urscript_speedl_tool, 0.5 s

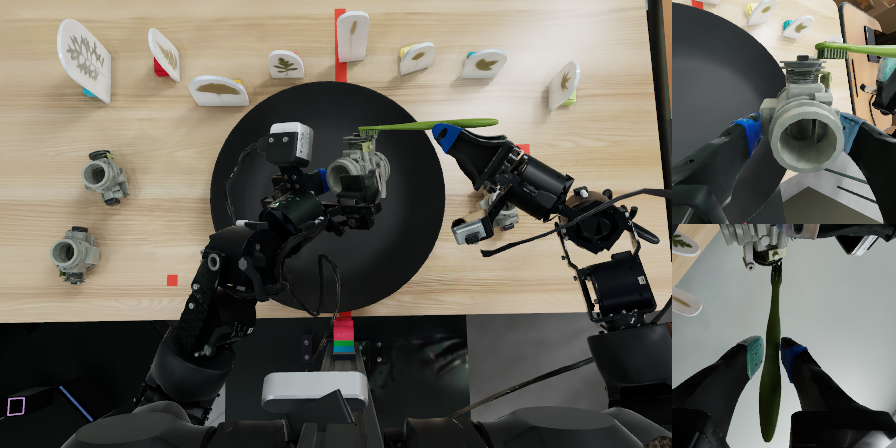R 113 570 176, -84 2 54, -26 -89 -37, 13. L 18 616 132, 56 62 55, 79 -59 -13, 59. Camera 850, -1 99 12, 100 1 0

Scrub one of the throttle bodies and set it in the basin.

speedl(in_tool([-0.035, 0.002, 0.018, 0.02, -0.02, 0.02]), a=5) # right
rq_move(255) # right
speedl(in_tool([0.034, -0.040, 0.010, 0.20, 0.27, 0.15]), a=5) # left
rq_move(206) # left
